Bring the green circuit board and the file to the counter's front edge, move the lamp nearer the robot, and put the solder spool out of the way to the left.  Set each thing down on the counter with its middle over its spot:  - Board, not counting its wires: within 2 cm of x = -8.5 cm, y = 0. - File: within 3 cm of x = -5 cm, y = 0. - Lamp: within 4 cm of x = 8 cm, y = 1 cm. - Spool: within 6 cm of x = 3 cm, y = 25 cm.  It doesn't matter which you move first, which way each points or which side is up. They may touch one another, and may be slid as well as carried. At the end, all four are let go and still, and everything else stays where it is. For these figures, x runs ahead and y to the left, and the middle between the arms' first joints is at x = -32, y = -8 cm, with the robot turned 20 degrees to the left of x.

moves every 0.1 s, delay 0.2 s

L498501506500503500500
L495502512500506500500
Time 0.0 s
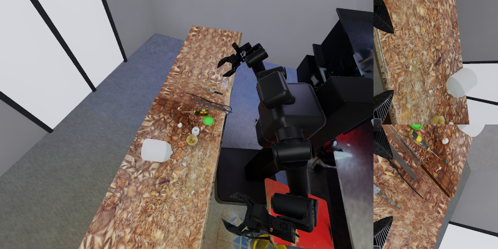C557 R552710488423559476471501596095e647720467 L534709269426557536546504589095e632722273

L490506528499514499494
L486508540498521498494e495488483
L482510551498527498489e489483476
L481513554498529497492
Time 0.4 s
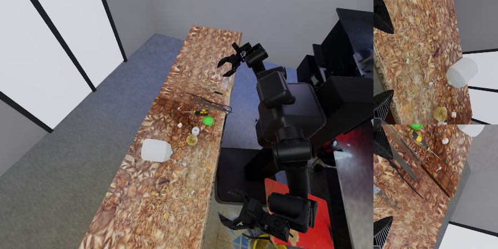C557 R552710488423559476471501596095e647720467 L531710277433558546559504581093e629721271

L480514558498530497489
L479513558498530497492
L479513558498530497490e452473472
L478512558498530497493e446467474
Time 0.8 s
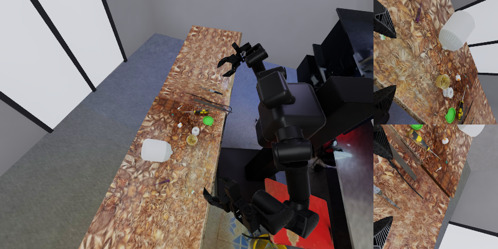C557 R552710488423559476471501596095e647720467 L523715300459562567587504549081e619714261

L481513557497530497490
L482513557497530498493
L485512557492520499494
L488511559486511500500
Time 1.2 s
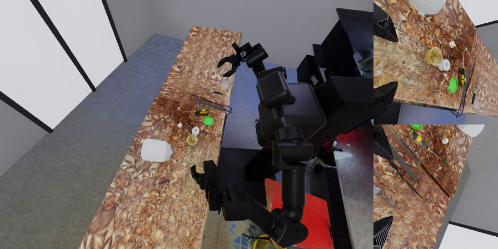C557 R552710488423559476471501596095e647720467 L516720325493565576600501507071e596703253

L495508563482506502500
L499507566481503502500
L502506567481503503500
L503507566481504503500
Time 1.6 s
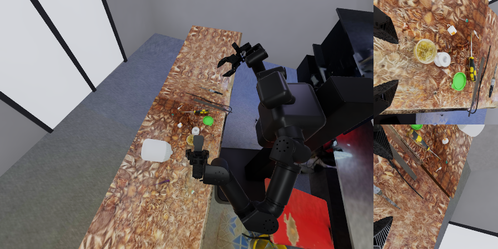C557 R552710488423559476471501596095e647720467 L511727348504579561600499495066e570697262

L503508562481503502500
L501509557481502502500
L500512543485502502500
L499515531490501502500
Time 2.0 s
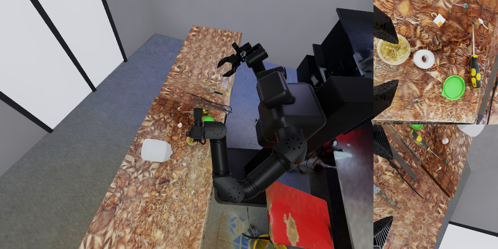C557 R552710488423559476471501596095e647720467 L512731373503593537600499494066e545690286

L499515515495500501500
L502514506
L502509501
L502505501
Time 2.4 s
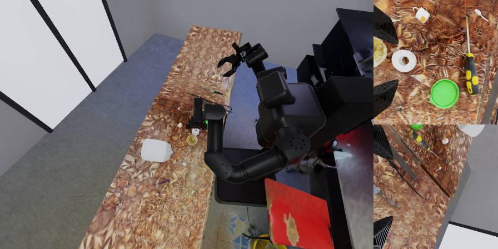C557 R552710488423559476471501596095e647720467 L512736384501596526600501491066e538686303

L501502501
hold
hold
hold
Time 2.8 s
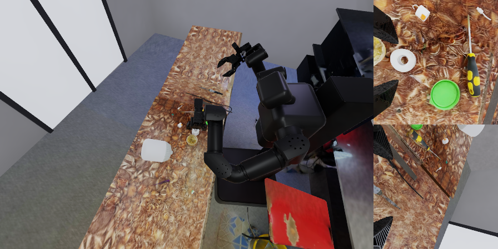C557 R552710488423559476471501596095e647720467 L512738385501597526600501492066e539688304

hold
hold
L499507501
L498512503
L499520506
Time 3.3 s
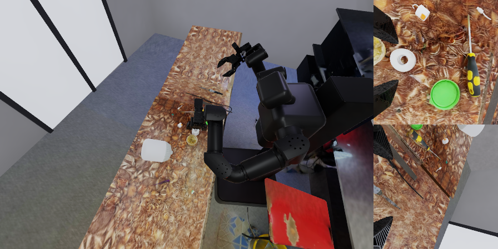C557 R552710488423559476471501596095e647720467 L512738385502597526600501492066e539689304

L500526508
L501521506
L501514503
L500506502500500500460
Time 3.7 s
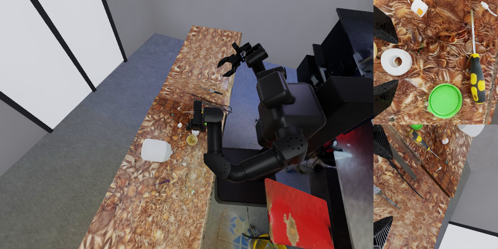C557 R552710488423559476471501596095e647720467 L512746387502597526600501492066e541694306

L500502501500500500460
L499499501500500500460
L499499500500500500460
L499500500500500500460
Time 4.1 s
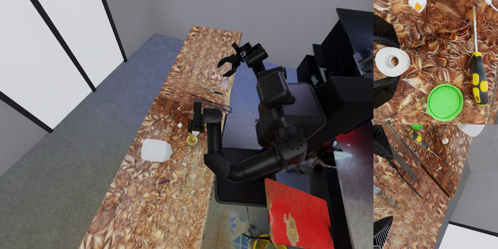C557 R552710488423559476471501596095e647720467 L512749387502597526600500492049e541696306

L500500500500500500460
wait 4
L500493500
L500487500
L498472496
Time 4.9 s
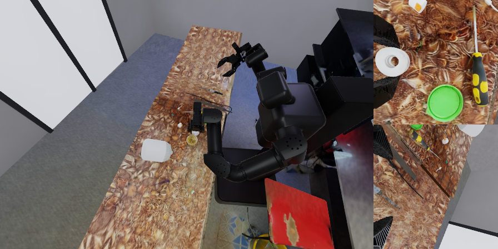C557 R552710488423559476471501596095e647720467 L512749387502597525600500492049e541695306

L497462492
L490465471
L487473452
L484483441e512481444
